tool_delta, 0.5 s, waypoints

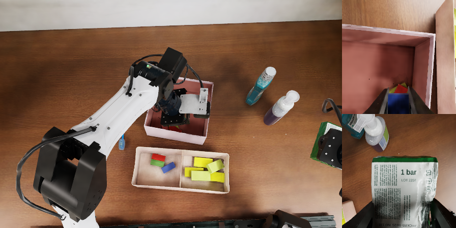R 349 519 134, 18 89 43, 92 0 -39, 49. L 39 673 253, 44 89 -8, -9 -5 -99, 18. Camera 794, -1 93 37, 100 1 0

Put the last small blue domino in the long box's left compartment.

R500500500500500500487 L505512473504502502486
